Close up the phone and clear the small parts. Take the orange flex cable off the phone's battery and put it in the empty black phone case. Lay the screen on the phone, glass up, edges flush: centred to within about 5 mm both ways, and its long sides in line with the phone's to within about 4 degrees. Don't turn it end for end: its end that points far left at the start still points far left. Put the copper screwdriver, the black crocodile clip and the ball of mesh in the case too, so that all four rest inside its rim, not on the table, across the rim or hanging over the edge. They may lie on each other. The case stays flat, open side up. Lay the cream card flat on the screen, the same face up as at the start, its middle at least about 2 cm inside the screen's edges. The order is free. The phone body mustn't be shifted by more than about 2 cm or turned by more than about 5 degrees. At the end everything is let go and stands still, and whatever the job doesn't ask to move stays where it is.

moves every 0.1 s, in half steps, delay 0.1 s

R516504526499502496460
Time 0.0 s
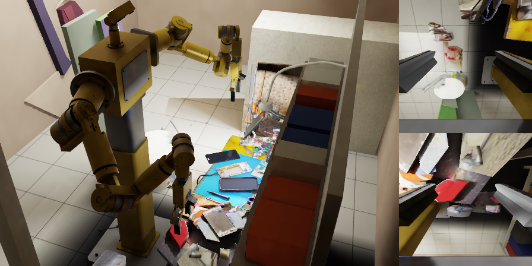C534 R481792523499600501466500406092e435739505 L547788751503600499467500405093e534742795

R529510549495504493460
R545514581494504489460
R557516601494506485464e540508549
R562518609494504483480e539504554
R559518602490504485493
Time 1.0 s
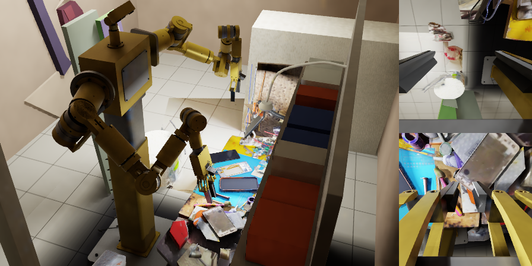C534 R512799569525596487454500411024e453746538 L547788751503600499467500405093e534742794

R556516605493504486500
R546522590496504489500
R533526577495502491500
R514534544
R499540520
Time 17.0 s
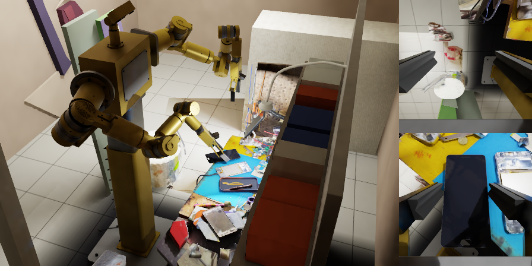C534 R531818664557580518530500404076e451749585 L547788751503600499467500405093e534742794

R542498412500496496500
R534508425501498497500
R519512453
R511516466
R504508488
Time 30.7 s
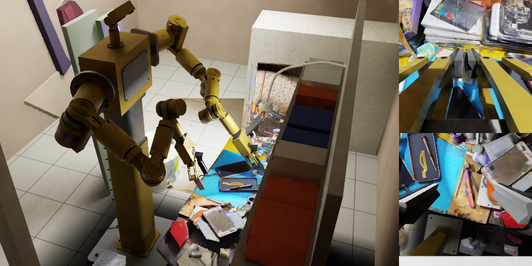C534 R504792583543590492482500402087e456736531 L573819632556581485475500403006e515734713

L497448497
L481452477500524500500
L468464459500546500500
L462484455498554501500
L455496448498558501500
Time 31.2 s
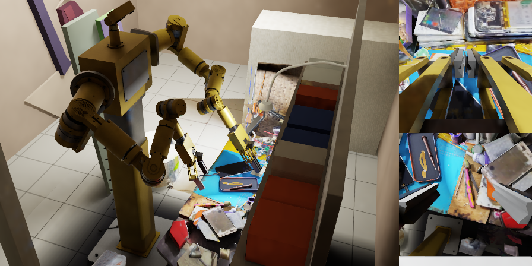C534 R504792583543590492482500402087e456736531 L566811626550582474453500412006e521731718

L458504456500558500500
L461506459500560500500
L475522473500536500500
L488534485500510500500
L491534493
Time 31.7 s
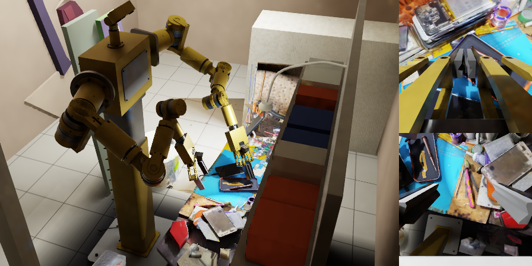C534 R504792583543590492482500402087e456736531 L556813614533582453419500442006e528732727

L496526500
L501514502
L500504500
hold
hold
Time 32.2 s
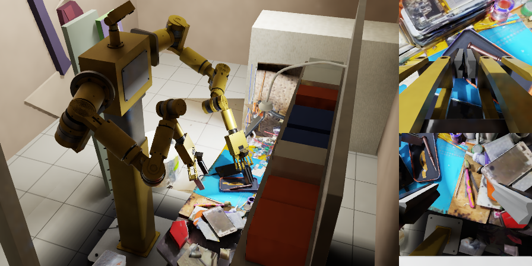C534 R504792583543590492482500402087e456736531 L556817614533582453418500443006e526734726

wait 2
L500500500500500500529
L498502501500500500529
L501478504500500500519
L502452506
L512458527502480506500
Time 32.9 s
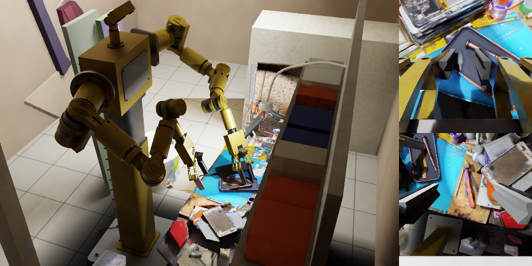C534 R504792583543590492482500402087e456736531 L554815614532583454418500443034e526733726

L524470549507460512500
L524484559510454515500
L529490566510450515500
L528496569510448515500
L527496567510446515500
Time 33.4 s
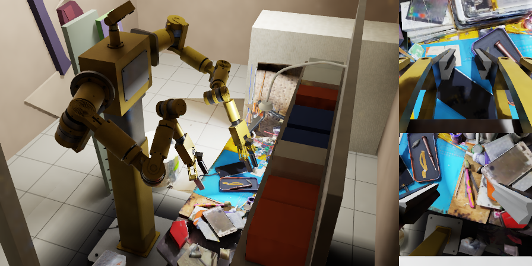C534 R504792583543590492482500402087e456736531 L561811631536590475447498415034e526727722

L523504556509456512500
L519512544508464510500
L510522526505480507500
L504526505
L499518503
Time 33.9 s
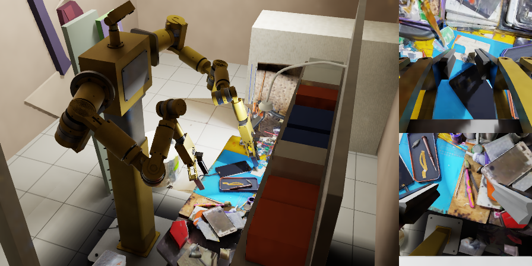C534 R504792583543590492482500402087e456736531 L567813642533594492477500403034e522724716

L499508503
hold
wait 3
L497516499499484498500
L494532500500468500500
L489528498503482501500
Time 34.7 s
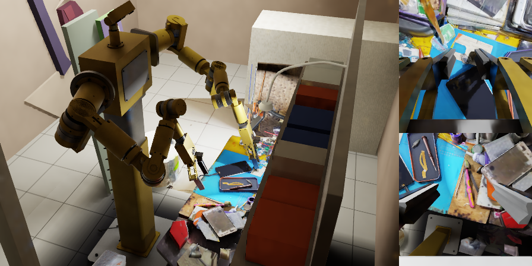C534 R504792583543590492482500402087e456736531 L567816643534594495486500401034e520725714

L492518495
L497510497
L498504501e508500505
Le509498507
L504498500
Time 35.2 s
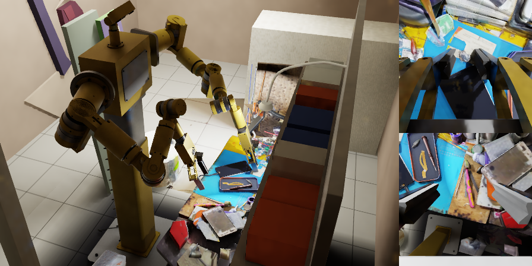C534 R504792583543590492482500402087e456736531 L566820642534594497490500400034e514725709

hold
Le507504508
Le507504508
Le507504508
L500500500500500500479e509502507
L500500500500500500479e510500509
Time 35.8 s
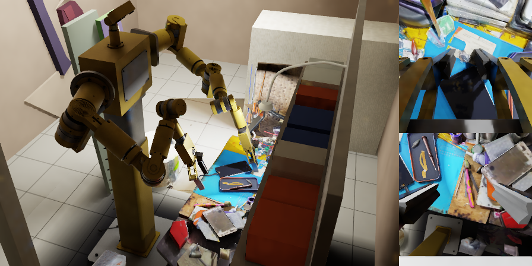C534 R504792583543590492482500402087e456736531 L566820642534594497491500400030e514725709

L502500499497502499488e510500509
L501500502500500500494e510502509
L500504504501500502494
L500498500499500498494
L501500502499500498504
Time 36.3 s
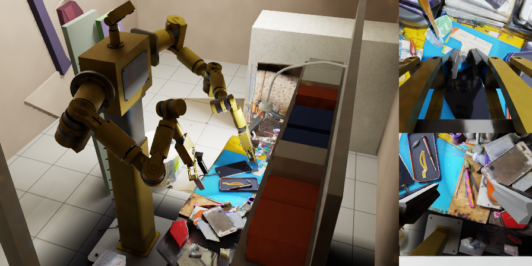C534 R504792583543590492482500402087e456736531 L566820642534594496490500400020e515724710

hold
hold
hold
hold
L499476498
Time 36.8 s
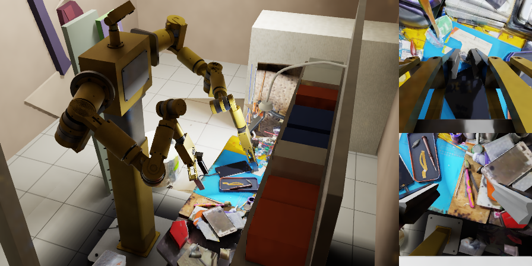C534 R504792583543590492482500402087e456736531 L566820642535594496490500401020e516724711

L497450497
L486448473499520498500
L474458452497540497500
L461478442497550497500
L457492435496556495500
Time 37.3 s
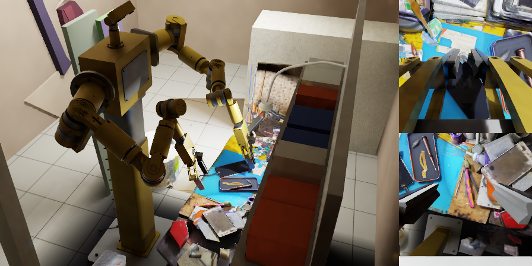C534 R504792583543590492482500402087e456736531 L560812636533594490470500405019e519721712

L452498435496558495500
L450500435497558497500
L454502440497556497500
L458506443496556495500
L472522464499532496500
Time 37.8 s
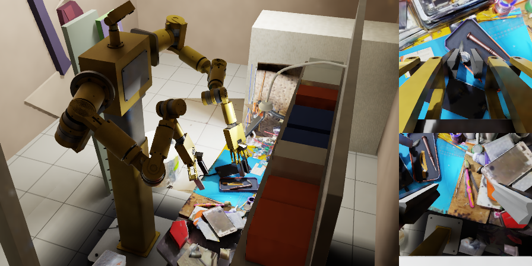C534 R504792583543590492482500402087e456736531 L549810617526592469423500436019e521722714

L485536482500508500500
L488530492
L494522500
L496512501
L496504501
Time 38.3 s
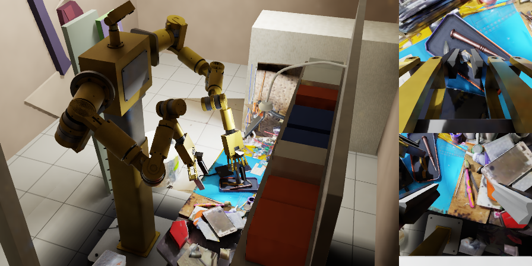C534 R504792583543590492482500402087e456736531 L546817614523592467418500443019e518725713

hold
hold
hold
hold
L506472504500500500540
L510446509500500500540
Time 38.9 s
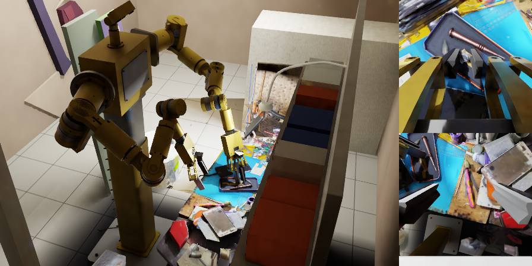C534 R504792583543590492482500402087e456736531 L545817614522592467417500444024e519725713

L546458538497474497532
L579482569496448495512
L589498580498446494500
L586506581496448495500
L564528564497462497500
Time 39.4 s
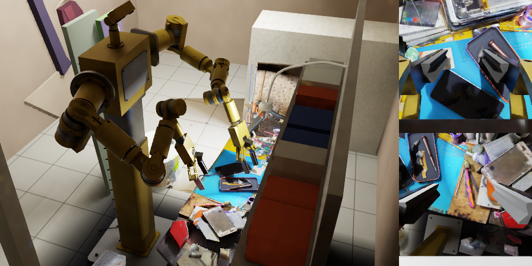C534 R504792583543590492482500402087e456736531 L561810628536590475443500418061e525723719

L545546547499474498500
L522548526500486500500
L503544507
L499524503
L499506503
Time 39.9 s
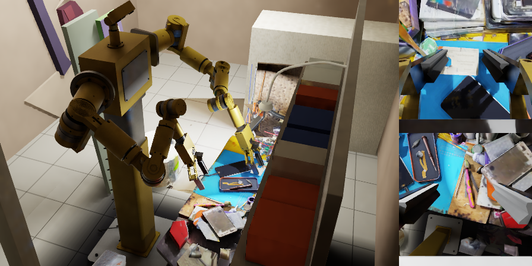C534 R504792583543590492482500402087e456736531 L570820637541589480457500410061e526729722

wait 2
L499502498
L499504498500498500500
hold
L499504498
L502506499
